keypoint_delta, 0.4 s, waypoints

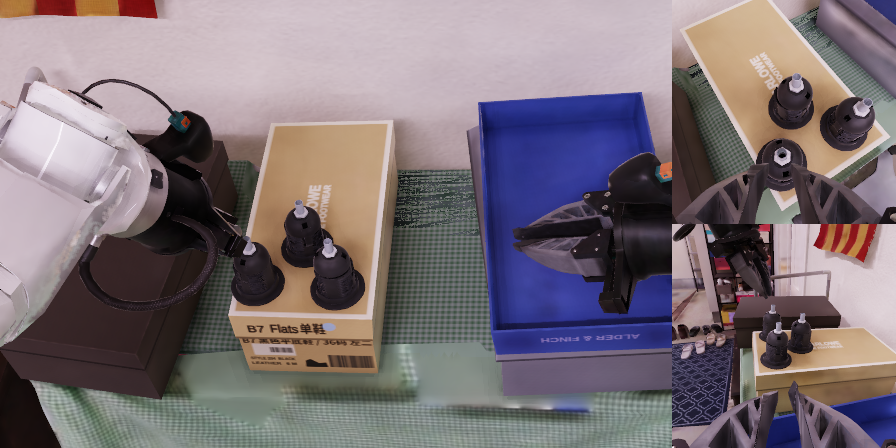R 65 744 551, -90 34 27, 29 1 96, 15. L -209 756 599, 31 88 37, 78 -2 -62, 22. Camera 957, -11 78 62, 99 14 0

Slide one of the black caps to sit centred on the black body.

R500500500499500496501500504 L554512406494465582434458567
